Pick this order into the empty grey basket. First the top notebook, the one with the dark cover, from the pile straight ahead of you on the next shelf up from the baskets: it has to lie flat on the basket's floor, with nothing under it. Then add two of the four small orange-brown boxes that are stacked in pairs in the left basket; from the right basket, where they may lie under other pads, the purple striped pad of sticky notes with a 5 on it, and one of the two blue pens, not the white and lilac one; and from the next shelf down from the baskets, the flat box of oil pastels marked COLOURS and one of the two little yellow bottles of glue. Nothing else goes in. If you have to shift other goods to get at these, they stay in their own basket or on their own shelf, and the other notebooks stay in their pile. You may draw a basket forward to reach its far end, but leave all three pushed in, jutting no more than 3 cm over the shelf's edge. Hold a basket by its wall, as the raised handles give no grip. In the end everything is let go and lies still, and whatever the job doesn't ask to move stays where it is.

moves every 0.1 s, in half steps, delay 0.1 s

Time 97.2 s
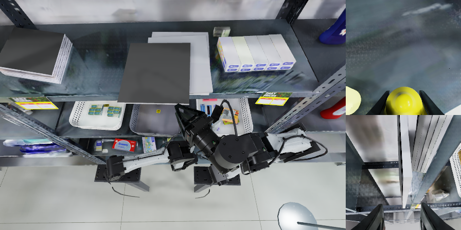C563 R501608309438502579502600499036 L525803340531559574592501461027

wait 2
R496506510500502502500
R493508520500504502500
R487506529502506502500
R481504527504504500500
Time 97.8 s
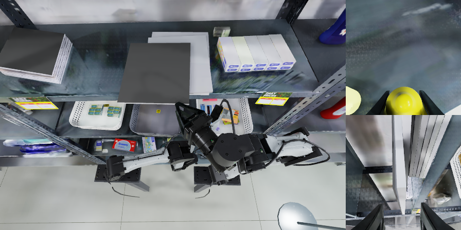C563 R501609312441502581501600498036 L525803340531559574592501461027

R475504527506502496495
R471504523506502494495
R469506520506500492500
R473508511504498492500
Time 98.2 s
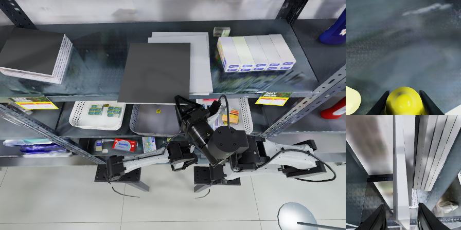C563 R500608318446499584497600499032 L525803340531559574592501461027

R478506509504498494500
R481504511504500496500
R481504515504502494500
R479506517504502492500
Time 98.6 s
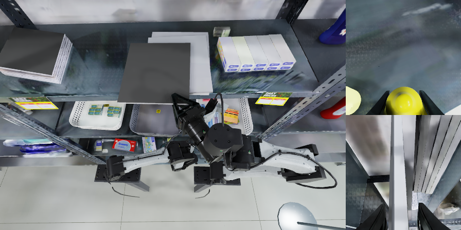C563 R498609320447498585496600500032 L525803340531559574592501461027

R479506515504502494500
R483504511504502494500
R486506505502500494468
R490504502502500494468
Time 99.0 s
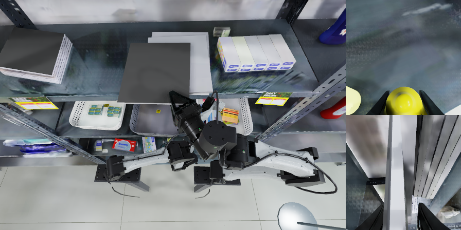C563 R497609322448498586497600500020 L525803340531559574592501461027

R492502502502500496491
R494502502502500496494
R494502502502500498494
R494502502502500498494
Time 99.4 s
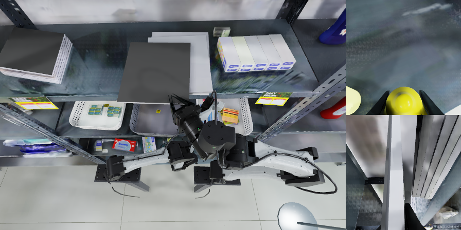C563 R496609322448498586499600501007 L525803340531559574592501461027

R492502502
R494502502
R494500502
R494500502
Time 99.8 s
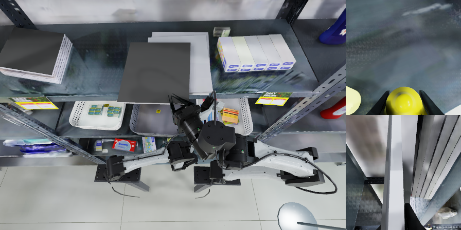C563 R496609322449498586500600502007 L525803340531559574592501461027

R494500502
R494500502
R494500502
R494500502
R494500500
R496502500
hold
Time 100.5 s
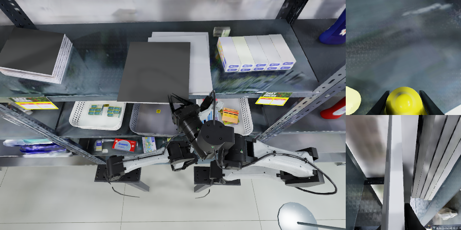C563 R496609322449498586500600502007 L525803340531559574592501461027

hold
R498506508498500498494
R499512516496502498494
R499512524496504498494
R497512526496506498494
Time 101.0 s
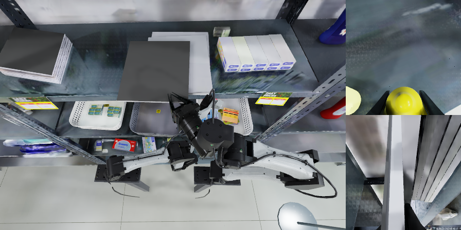C563 R496609323449498586500600502007 L525803340531559574592501461027

R497510518496506498494
R497512518496508498494
R499512520496508498494
R499512524496508498494
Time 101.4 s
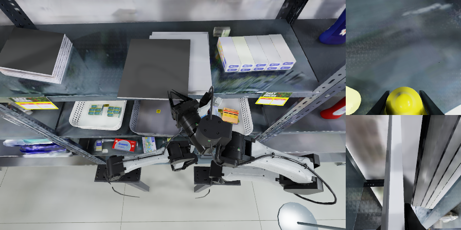C563 R496609326450498587500600502007 L525803340531559574592501461027

R499512524496508498494
R499512524494510498494
R499512524494510498494
R499512518494508498494
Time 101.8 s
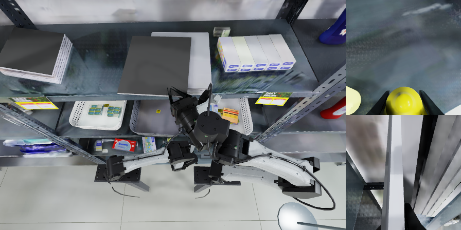C563 R495609329452498588500600502007 L525803340531559574592501461027

R501512514496508498494
R500512510496506498494
R500512510496506498494
R500514508496506498494
R500514508496506498494
R500514508496506498494
R500514508496506498494
R500514508496506498494
R500514508496506498494
R502498500502502502494
R502480494508500506494
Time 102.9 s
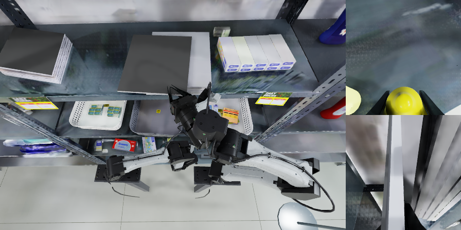C563 R495609330453498588499600502007 L525803340531559574592501461027

R506466468516492507494
R513452443522486507494
R512444423524476505494
R520432415526472505494
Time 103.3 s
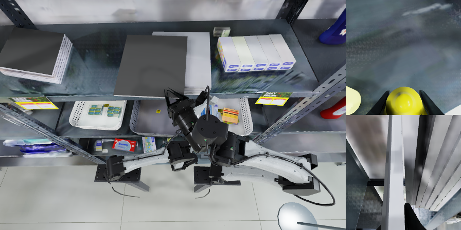C563 R492608325447493585498600507007 L525803340531559574592501461027

R525436437522480505494
R517452437520478501494
R509464429520472499494
R509468445516476499494
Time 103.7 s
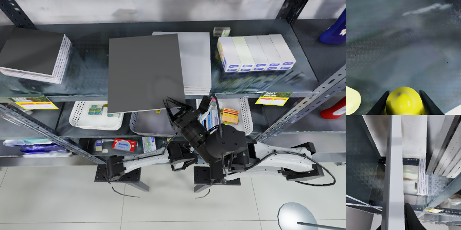C563 R492602313435484574494599516007 L525803340531559574592501461027

R503478444514472497494
R499484436514466499494
R501484446510470502494
R497490442510468500494
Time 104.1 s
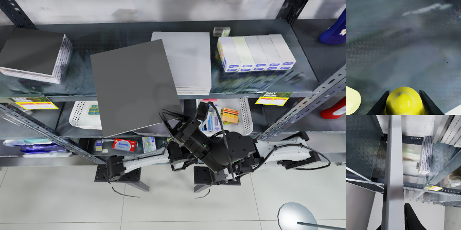C563 R490602303423483562494598520007 L525803340531559574592501461027

R495494432508462500494
R497492442506466502494
R497498440502464502494
R497502432498462502494
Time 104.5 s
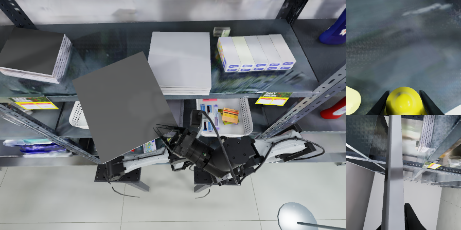C563 R486605294414485548495598521007 L525803340531559574592501461027

R499500440496464504494
R497510442490464504494
R497518442484464503494
R501516444482466505494
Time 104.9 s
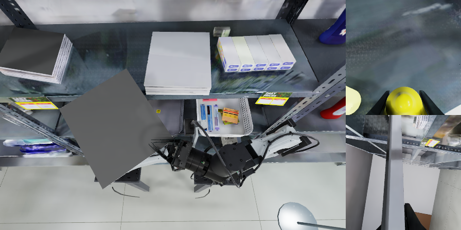C563 R483611285406489533495598519007 L525803340531559574592501461027

R499524448478468503494
R500532452474470503494
R502532458472474501494
R503540478468482502494
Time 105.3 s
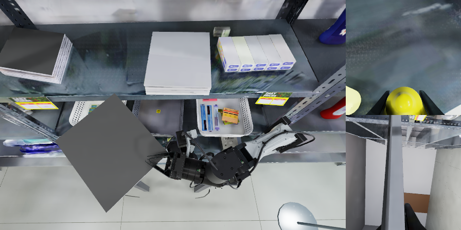C563 R480621276402497520499599511007 L525803340531559574592501461027

R504540502464492502494
R503546518464498502494
R506536542466510504494
R509528556470518505494
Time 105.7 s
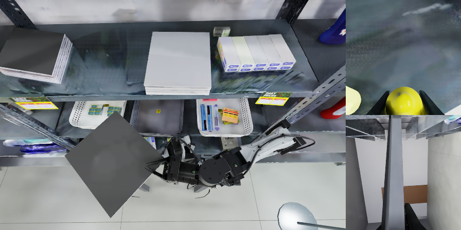C563 R478635276402506517505600497007 L525803340531559574592501461027

R509518564474522507494
R511512570478524509494
R512508572480526509494
R513500567485526511494
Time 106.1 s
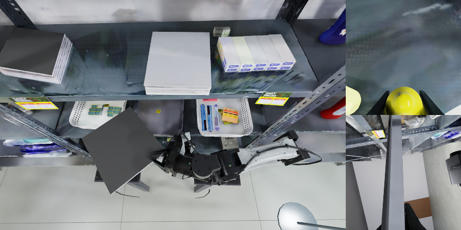C563 R477645288406513531508599485007 L525803340531559574592501461027

R513498569487526513494
R512498572489528513494
R511496570491528510494
R511498568493526510494
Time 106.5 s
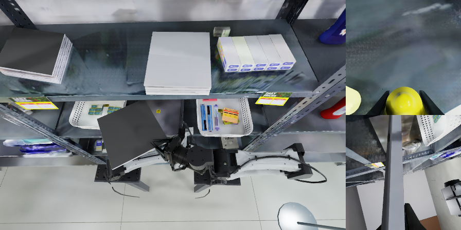C563 R479651301413516547505597477007 L525803340531559574592501461027

R511502570492526508494
R513502569492526508494
R513500569494528508494
R515500569494528508494
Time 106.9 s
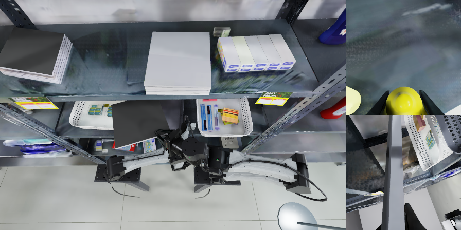C563 R481658314423521560503595471007 L525803340531559574592501461027

R515504569494528506494
R518504571494528506494
R517508569494526504494
R517506565496524504494
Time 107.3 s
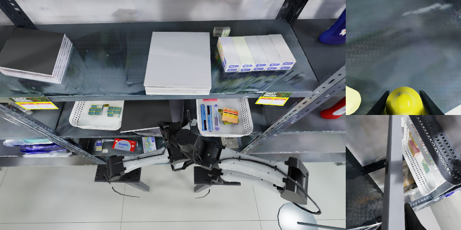C563 R483664325433527570501594465007 L525803340531559574592501461027

R510492542500516506494
R508486534500514506494
R506484532502512506494
R508482536502514506494
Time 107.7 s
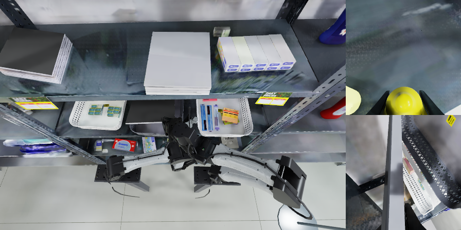C563 R486671334444534575501591459007 L525803340531559574592501461027

R506478534504512508494
R501470526506510510494
R499468522506508510494
R501468518506508508494
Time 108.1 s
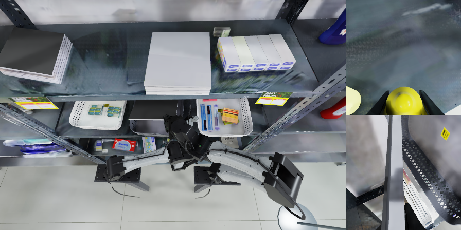C563 R487675338448537577500590457007 L525803340531559574592501461027

R503468520506508508494
R501466522506508508494
R501466522508508508494
R497462520508506510494
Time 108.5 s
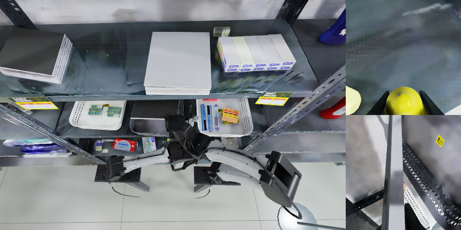C563 R489678340452541578501589454007 L525803340531559574592501461027

R495454516510504509494
R495454512510504509494
R495452510510504509494
R495450510510504509494
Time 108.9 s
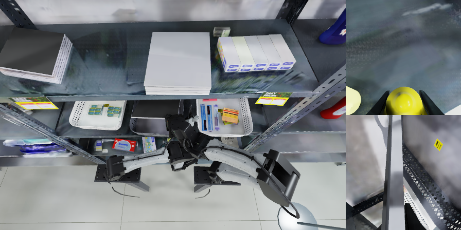C563 R489679341453541578501589453007 L525803340531559574592501461027

R495450510510504509494
R495450510510504509494
R495450510510502509494
R495450510510502509494
R493450510512502509494
R493450510512504509494
R495450510512504509494
R495450510512504509494
R495450510512504509494
R495450510512504509494
R495450510512504509494
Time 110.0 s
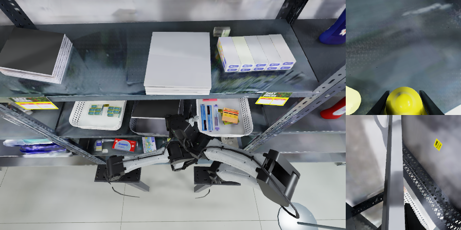C563 R489679341453541578500588453007 L525803340531559574592501461027

R495452510510504509494
R496456508510502507494
R496462506508502508494
R496468504506500506494
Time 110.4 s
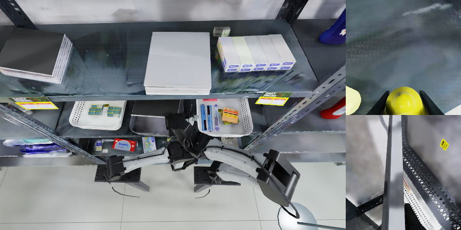C563 R489677342453539579498589455007 L525803340531559574592501461027

R496468504506500506494
R494468504506500506494
R494468502506500506494
R494468502506500506494
R496470504506500506494
R496470504506500506494
R494470502506500506494
R495484516504498506494
R497500530502498506494
R496522540
R498548538494494496494
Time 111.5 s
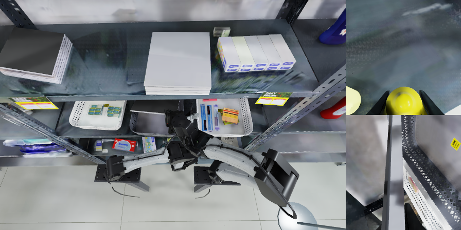C563 R489675346453534581493590458007 L525803340531559574592501461027

R495558522492492494494
R496558506494490494494
R496552494496490494494
R500550492498492494494
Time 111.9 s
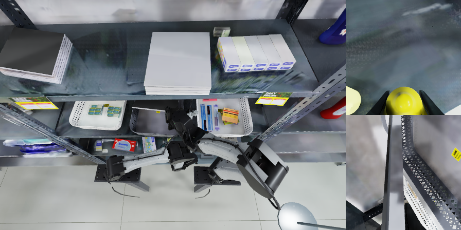C563 R488681351453535581492590457007 L525803340531559574592501461027

R502548490498494494494
R502548490498494494494
R504540490497492482514
R505532490497490472507
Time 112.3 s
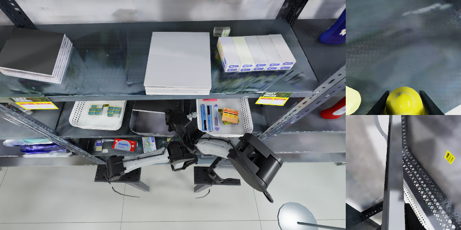C563 R488685351452535581493590457008 L525803340531559574592501461027

R505526490498488464510
R502510494502486466500
R498496498506486466510
R498496498506486464507
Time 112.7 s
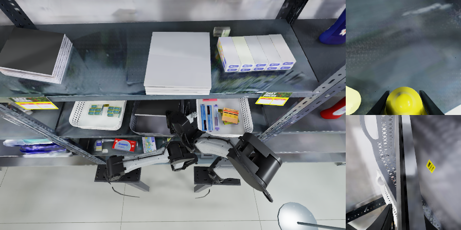C563 R489690350455544578509589455020 L525803340531559574592501461027

R498510496494488466510
R500520492483492471507
R497526488473494475511
R493532486467496478508
